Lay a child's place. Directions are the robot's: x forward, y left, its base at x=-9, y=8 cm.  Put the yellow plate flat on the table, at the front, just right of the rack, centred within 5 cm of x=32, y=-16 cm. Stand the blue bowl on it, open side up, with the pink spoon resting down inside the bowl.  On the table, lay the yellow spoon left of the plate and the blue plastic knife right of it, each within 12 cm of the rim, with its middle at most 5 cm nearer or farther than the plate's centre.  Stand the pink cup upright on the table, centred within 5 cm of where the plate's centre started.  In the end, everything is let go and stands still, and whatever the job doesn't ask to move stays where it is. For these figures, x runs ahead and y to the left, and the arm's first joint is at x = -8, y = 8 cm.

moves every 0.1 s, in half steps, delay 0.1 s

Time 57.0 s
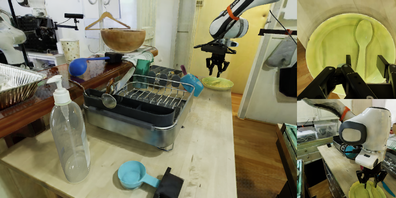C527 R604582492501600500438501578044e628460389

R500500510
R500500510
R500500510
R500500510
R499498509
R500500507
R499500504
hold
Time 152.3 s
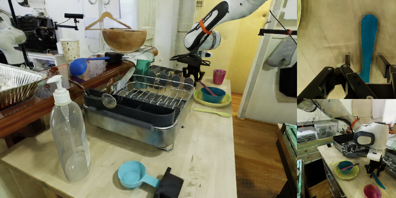C527 R569597488500600500429500571046e609473391

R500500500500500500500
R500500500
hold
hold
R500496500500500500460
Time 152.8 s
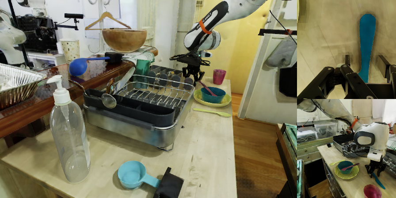C527 R569597489500600500429499571046e609473392

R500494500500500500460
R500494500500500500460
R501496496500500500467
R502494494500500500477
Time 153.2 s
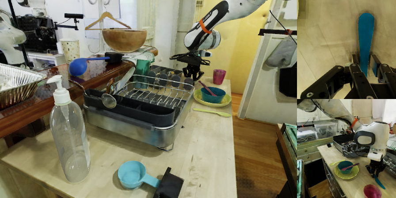C527 R569596489499600501430499571019e610473392

R502494494498500499486
R502494494498500499487
R502494494498500499487
R502494494
R502494494
R502494494
R502494494
R502494494
R502494494
R502494494
R502494494
R501494496
R500494497
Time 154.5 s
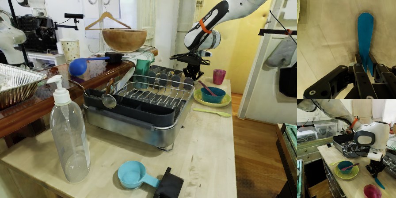C527 R569596489499600500430500571014e610473391

R501494498
R500494500
R500494500
R500494500
R500494500
R500494500
R500494500
R500496500
